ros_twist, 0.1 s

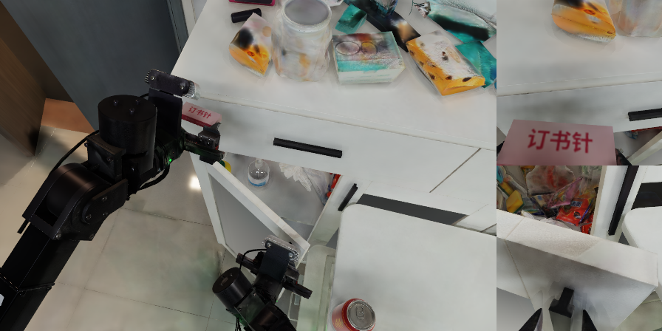R 363 -55 63, 86 -29 -42, -31 -95 3, 26. L 471 137 363, 87 -21 -45, -24 -97 0, 70. Camera 153 -10 788, 50 9 -86, 17 -99 0

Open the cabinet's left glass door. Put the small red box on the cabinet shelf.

right_twist: {linear: {x: -0.095, y: -0.024, z: 0.075}, angular: {x: 0.09, y: 0.35, z: 0.52}}
right_gripper: {position: 0.030}
left_twist: {linear: {x: 0.000, y: 0.000, z: 0.000}, angular: {x: 0.00, y: 0.00, z: 0.00}}
left_gripper: {position: 0.056}
